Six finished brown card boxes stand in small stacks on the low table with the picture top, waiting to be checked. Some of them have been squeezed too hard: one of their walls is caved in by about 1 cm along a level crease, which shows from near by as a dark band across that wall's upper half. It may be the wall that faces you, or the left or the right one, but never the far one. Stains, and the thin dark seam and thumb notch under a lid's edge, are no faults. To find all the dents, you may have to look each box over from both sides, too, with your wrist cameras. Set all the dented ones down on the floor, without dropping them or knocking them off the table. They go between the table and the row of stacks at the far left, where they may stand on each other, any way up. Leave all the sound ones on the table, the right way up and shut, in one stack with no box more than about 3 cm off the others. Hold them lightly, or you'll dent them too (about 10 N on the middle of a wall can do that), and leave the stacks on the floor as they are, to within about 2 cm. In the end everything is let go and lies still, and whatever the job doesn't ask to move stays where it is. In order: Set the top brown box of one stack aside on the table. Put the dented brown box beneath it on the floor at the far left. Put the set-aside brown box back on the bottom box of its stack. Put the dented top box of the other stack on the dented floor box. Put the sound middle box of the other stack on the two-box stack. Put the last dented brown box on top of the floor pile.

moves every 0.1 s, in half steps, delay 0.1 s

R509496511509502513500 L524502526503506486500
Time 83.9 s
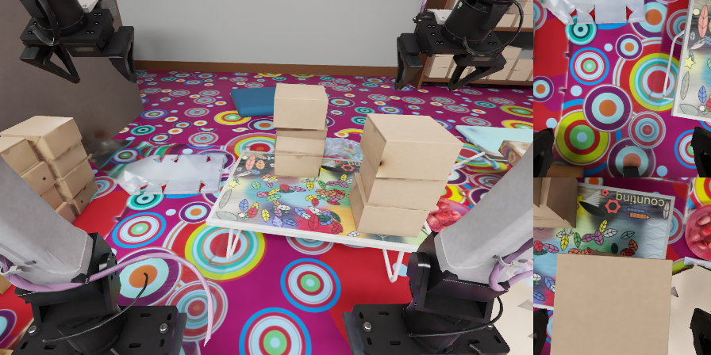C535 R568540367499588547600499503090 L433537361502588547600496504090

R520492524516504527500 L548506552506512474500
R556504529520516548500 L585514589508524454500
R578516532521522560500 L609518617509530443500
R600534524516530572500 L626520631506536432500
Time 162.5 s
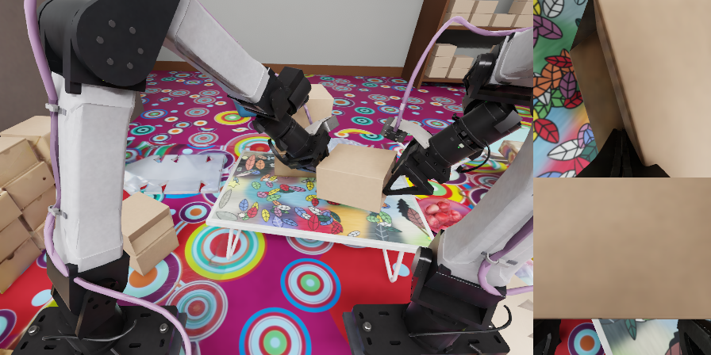C535 R558581354452582529552500585073 L534585367574567499553442438000

R393468533505492514500 L425446464501500488500
R394474541507490513500 L426452470503500488500
R392478549509488513500 L426458474503498486500
R387480553511486511500 L426462476505498486500
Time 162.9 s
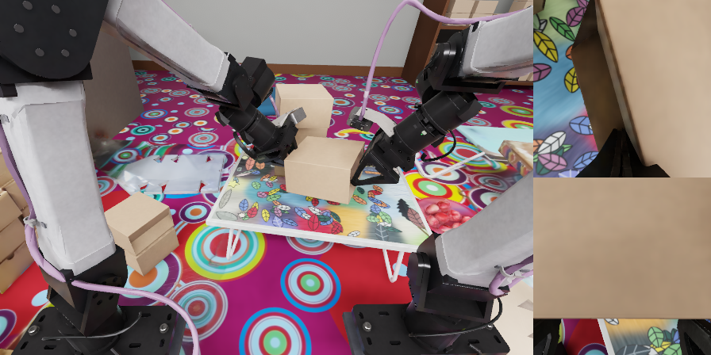C535 R542577356447581525545502589073 L517582367573569506559442444000

R379484560511484513500 L419470479505498486500
R372488564511482513500 L417474483507498487500
R362490569511484515500 L413480489507500487500
R354492570513484515500 L410484493507500487500
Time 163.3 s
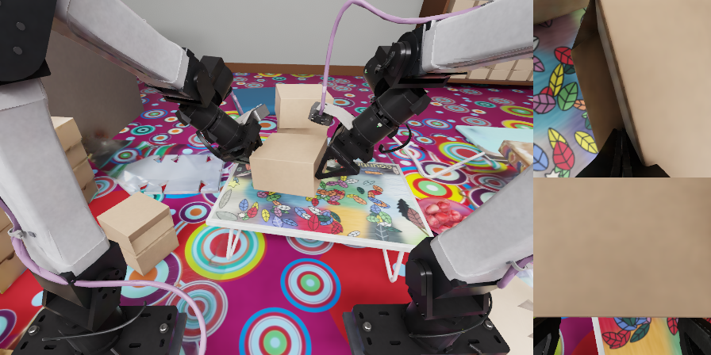C535 R525577361444581519535502594073 L499581369571569514565443450000

R348494570513488515500 L410488495507504487500
R344496567515492515500 L410492495509508487500
R340496561513496517500 L410498491509512487500
R339498557513502517500 L414502491505514486500
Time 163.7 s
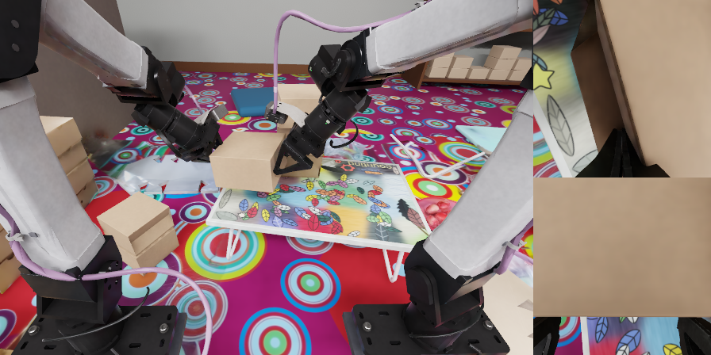C535 R505580367441580514526503596073 L478583373568570522571445455000

R337498555514506519500 L416506491503516486500
R335496553516508521500 L416506493503518488500
R334496546516508521500 L415510489503518488500
R330498542514508521500 L415516485501516490500
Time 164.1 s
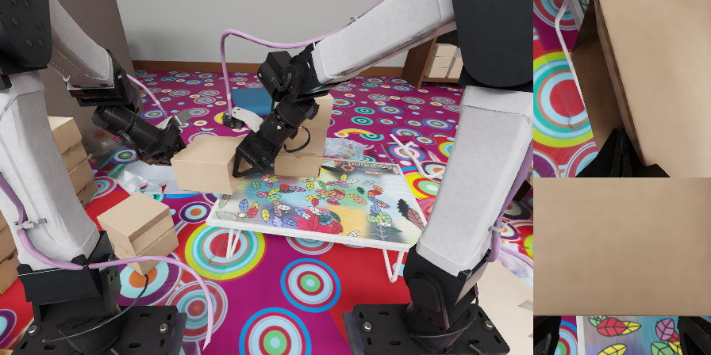C535 R484585370440579513526504597073 L457588376567570523572446456000

R330500536514506521500 L413522481499514490500
R331502530514504521500 L414524477495512492500
R331506524514502521500 L416528473495510492500
R332508520514500523500 L416532471493508491500
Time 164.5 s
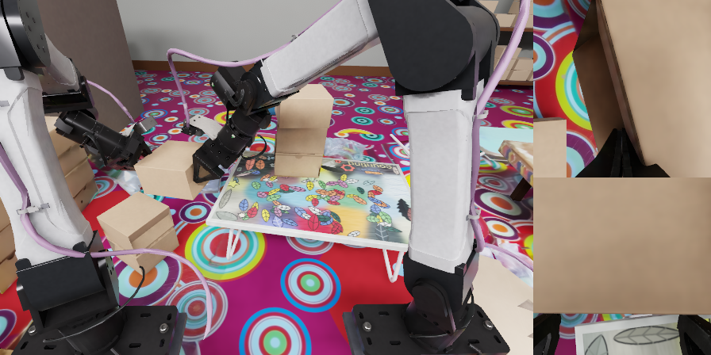C535 R463590372440579514527504596073 L436594378567570524572447454000

R334516516514498523500 L418540467491506493500
R336520515514496523500 L422546470489504491500
R348524514516496521500 L436552471489504491500
R359524512516496523500 L446556473489502491500
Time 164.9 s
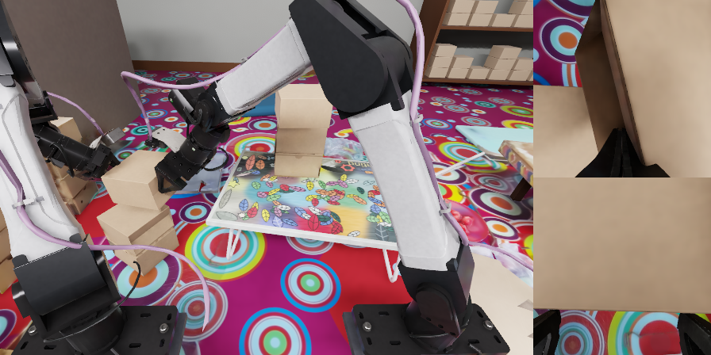C535 R443598372438578512525505597073 L416602379566570527573449456000

R379524512516498523500 L468556475489504491500
R392522515516498523500 L484556479489504491500
R414520515516498523500 L504550478489506491500
R427516512516498523500 L518546477489504489500
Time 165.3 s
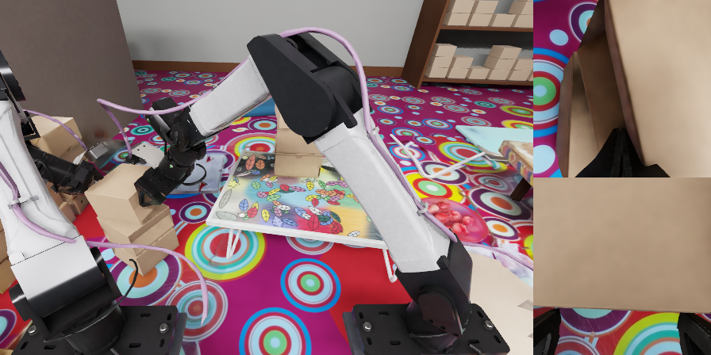C535 R432608372438578511524505597074 L404612378565571528574449457000

R443512507514498519500 L524536478489504491500
R452512504513498517500 L526530480489504491500
R470518502509498511500 L515522483492504495500
R484528501506500504500 L507518487494502500500
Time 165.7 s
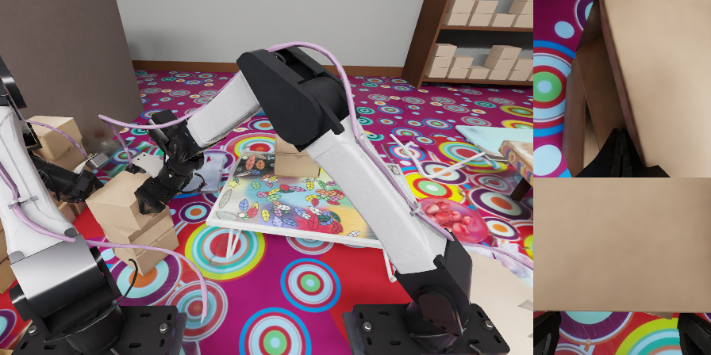C535 R431613372438578511524505597074 L403617378565571528575449457000

R504526496504500502500 L489510489492502497500
R521526492504498500500 L473500492490504495500
R531512487502498498500 L468482493490502495500
R531482491504500500500 L475462488491502493500
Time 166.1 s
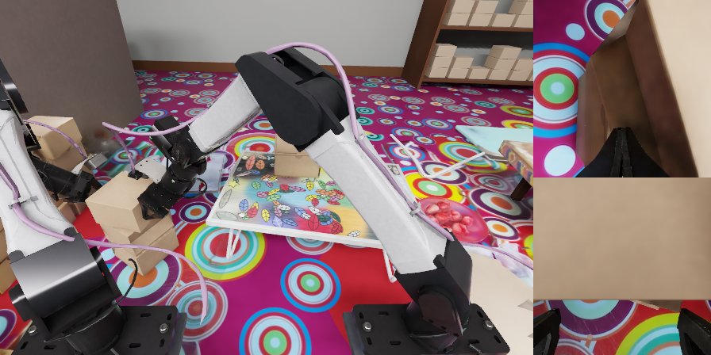C535 R434618370441580509523506597074 L398619381563572529575452455000

R512436505509502507500 L493446485491500491500
R498410520515504511500 L503442492495500492500
R490424525515504513500 L513458487493500491500
R492454519511502509500 L517470483491500491500
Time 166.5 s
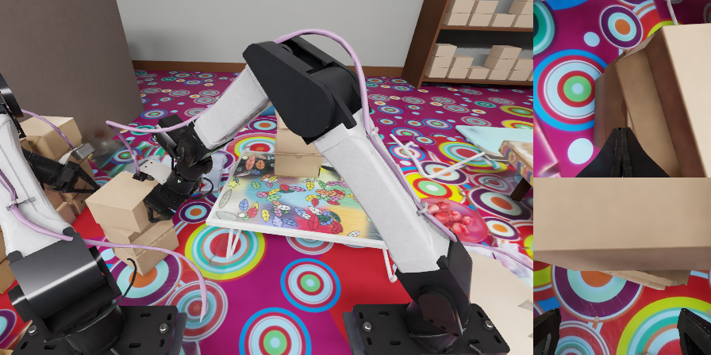C535 R437614368441581508523507597074 L393613383562572531576454454000

R497480516510502505500 L517474483493500491500
R497488514508502505500 L515476487495500494500
R495486514508502505500 L513478487495500494500
R493484513508504505500 L513478489495500494500
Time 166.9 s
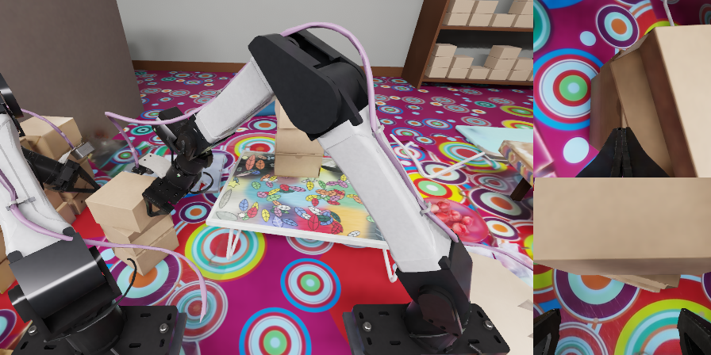C535 R437612368441580509523506597074 L394612382563572530576452455000

R493486513508502505500 L511478491496500496500
R493486513508502505500 L506480495
R493486511508502505500 L502482498
R495488508506502502500 L502488500
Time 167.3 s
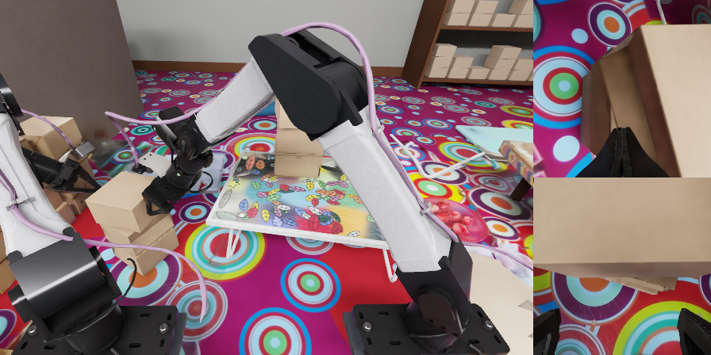C535 R437611369440579510523505597074 L395611381565571528574449456000

R500492506 L502496500
R500496502
L502504498
R502502498 L502504498
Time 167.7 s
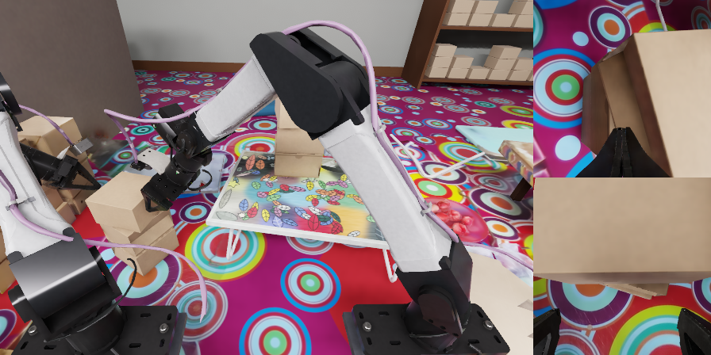C535 R436609370439578513524503597074 L395609381564571529575450456000

R502504496 L502506498
R502504496 L502504498
R502504498
hold
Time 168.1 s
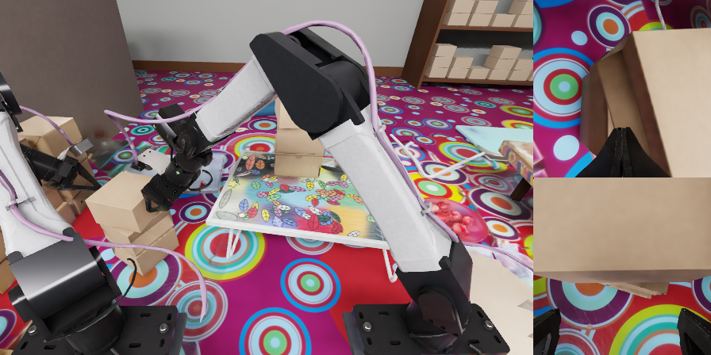C535 R436610370439578513524503597074 L395609381564571528575450456000

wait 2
R517472489496500498500 L494466500498498500514
R534442483494498496500 L488430497494496500511
R552412478496498496509 L472402504497490508540
R560394479498498498508 L453382510502484520535
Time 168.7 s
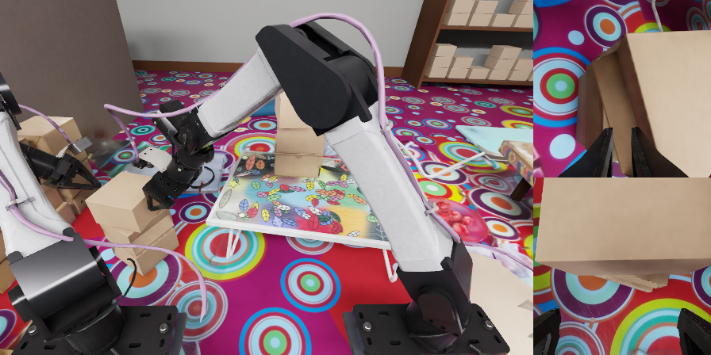C535 R439605369440579512524503597075 L395606381565571528574449457019

R558408479496498498509 L455388508502484522540
R554430478494498498505 L459406507500486522528
R542462481492498495506 L469434506499490516530
R534482483492498495500 L476456502497492512517
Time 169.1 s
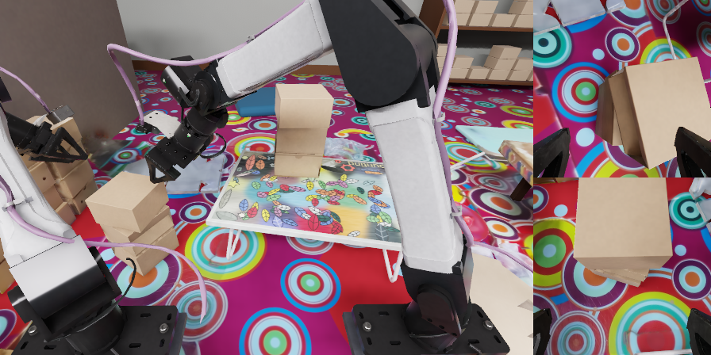C535 R446586369437576516524500597086 L388589383555575536582460459073

R521498486492498495500 L482474499495494508507
R513508487492498495500 L486484497495494508500
R507512489492498497500 L488488497498496506500
R505510490494498498500 L490490499498496506500
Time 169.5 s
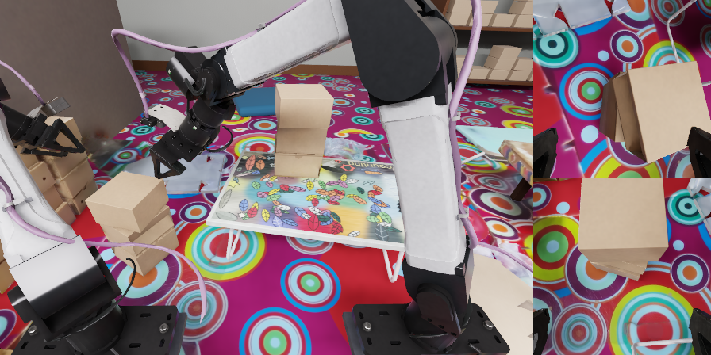C535 R449583368438577515524501597088 L387585384553576537583462460085

R503510490494498498500 L490492499498496506500
R503508492494498500500 L490492499498496506500
R503508492 L490492499498498506500
R500506496 L492494499
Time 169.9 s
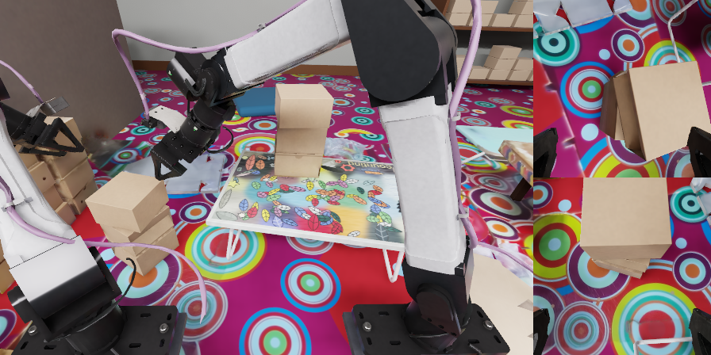C535 R449584367439578514524502597088 L387585383552577537584462462085

R500504498 L494496501
hold
hold
hold
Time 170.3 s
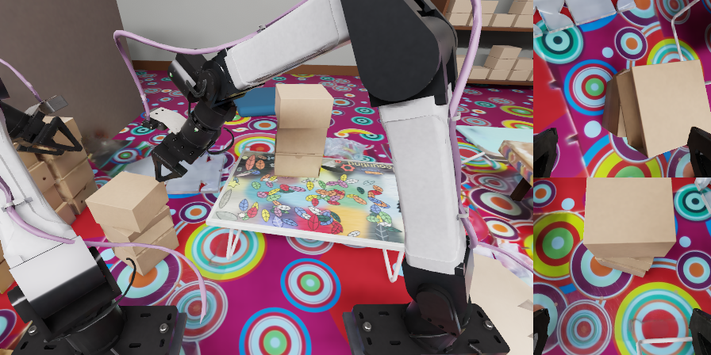C535 R449584366439578512523503597088 L386584383550578537585463462085

hold
hold
hold
hold
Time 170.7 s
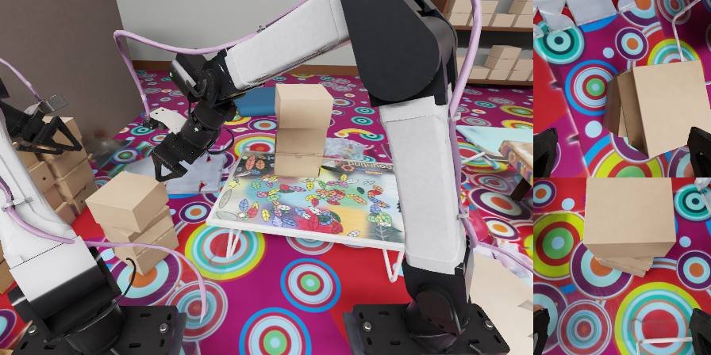C535 R449584366439578512523503597088 L385584383550578537585464462085

hold
hold
hold
hold
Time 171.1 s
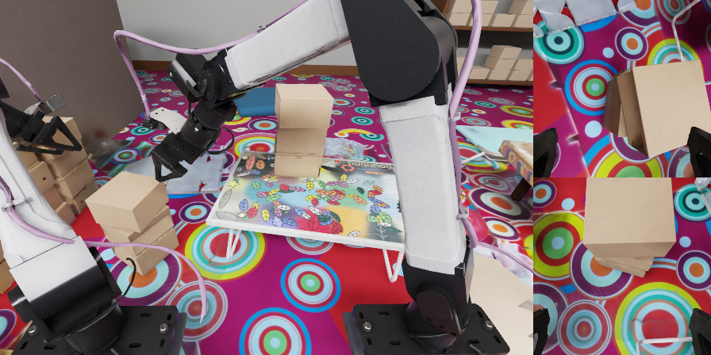C535 R449584366439578512523503597088 L386584383550578537585463462085

hold
hold
hold
hold
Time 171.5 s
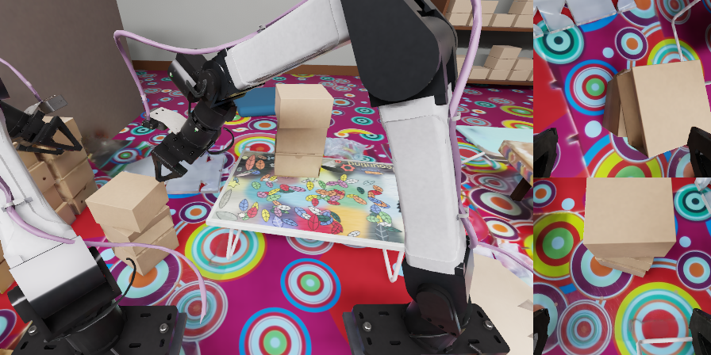C535 R449584366439578512523503597088 L386584383550578537585463462085

done
